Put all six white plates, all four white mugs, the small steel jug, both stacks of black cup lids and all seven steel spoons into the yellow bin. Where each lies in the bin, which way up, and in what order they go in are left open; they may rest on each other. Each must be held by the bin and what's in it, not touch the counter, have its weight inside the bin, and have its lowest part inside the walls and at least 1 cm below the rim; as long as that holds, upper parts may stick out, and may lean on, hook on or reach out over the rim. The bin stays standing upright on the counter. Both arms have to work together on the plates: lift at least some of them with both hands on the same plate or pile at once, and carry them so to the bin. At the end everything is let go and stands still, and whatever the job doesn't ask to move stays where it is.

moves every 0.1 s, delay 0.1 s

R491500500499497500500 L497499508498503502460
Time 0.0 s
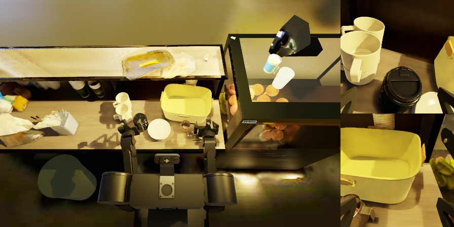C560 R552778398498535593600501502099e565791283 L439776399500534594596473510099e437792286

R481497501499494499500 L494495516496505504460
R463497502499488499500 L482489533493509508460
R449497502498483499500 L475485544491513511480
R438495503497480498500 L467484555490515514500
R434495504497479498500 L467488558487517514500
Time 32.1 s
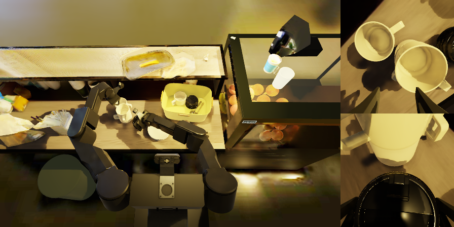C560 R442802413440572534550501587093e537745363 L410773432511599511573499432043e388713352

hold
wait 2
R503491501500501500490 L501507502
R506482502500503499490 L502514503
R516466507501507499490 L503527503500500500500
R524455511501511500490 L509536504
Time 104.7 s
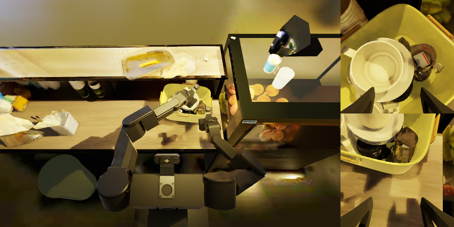C560 R552772397491576564599500514059e611757318 L530766432534580549570513430058e445729371

L433488475501490492500
L434485477502489492500
L442485481503490494500
L450489482502493495500
L462491488502495497500e468511481
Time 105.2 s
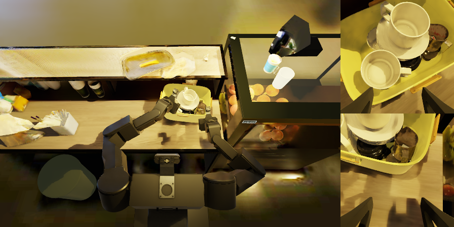C560 R552772397491576564599500514059e611757318 L503761419536575555583501444059e419739362

L467494493502495498500e475508484
L478497499501496499500
L481498502501497501500
L483498505501497501500
L484498505502498502500
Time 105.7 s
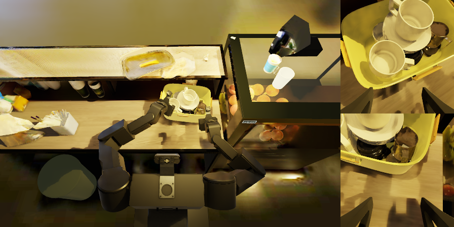C560 R552772397491576564599500514059e611757318 L499760416537574556584499446059e413742358

L484498505502498502500
L484498505501498501500
L487498504
L493498502
L498499500
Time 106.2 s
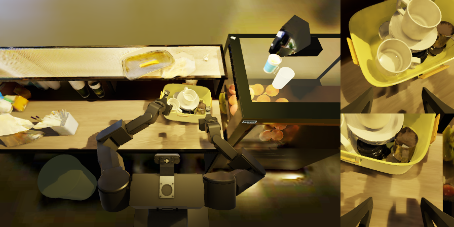C560 R552772397491576564599500514059e611757318 L495760417535574557585500448059e411742357

hold
hold
hold
hold
hold
hold
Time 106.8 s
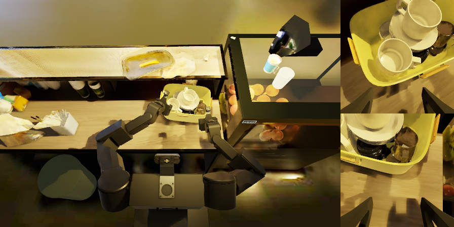C560 R552772397491576564599500514059e611757318 L494760417535574557585500448059e411741357

hold
hold
hold
hold
hold
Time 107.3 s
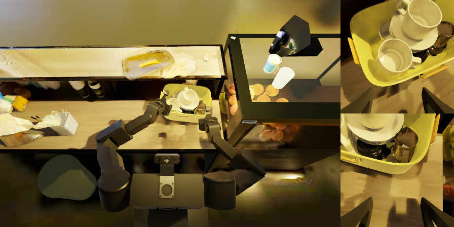C560 R552772397491576564599500514059e611757318 L494760417535574557585500448059e411741357

hold
hold
hold
hold
hold
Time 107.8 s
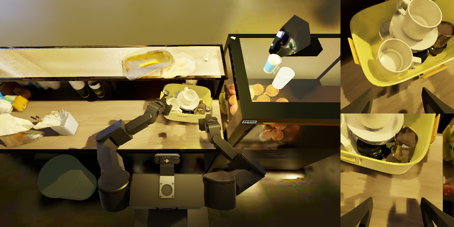C560 R552772397491576564599500514059e611757318 L494760417535574557585500448059e411741357

done
